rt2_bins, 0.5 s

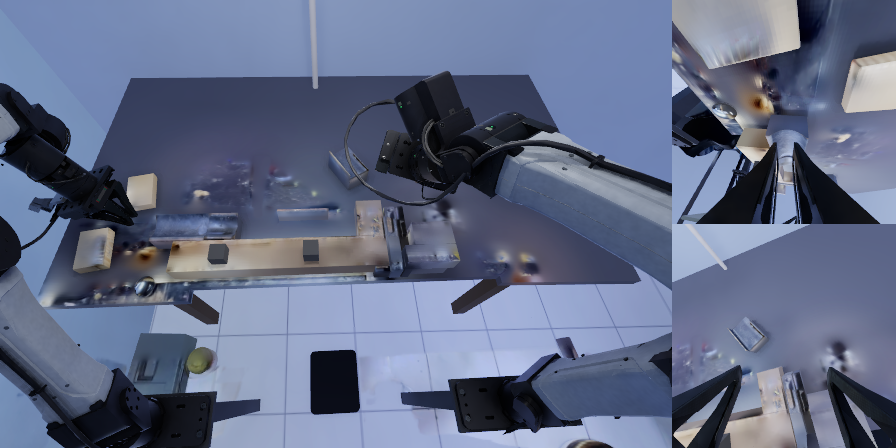R 389 -154 177, 63 -4 -77, -26 -95 -16, 91. L 350 397 79, -13 -37 -92, 99 -6 -11, 18. Camera 26 12 612, 48 -4 -87, -5 -100 2

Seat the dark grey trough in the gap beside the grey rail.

0 128 128 128 128 128 128 17 128 128 109 128 134 127 208
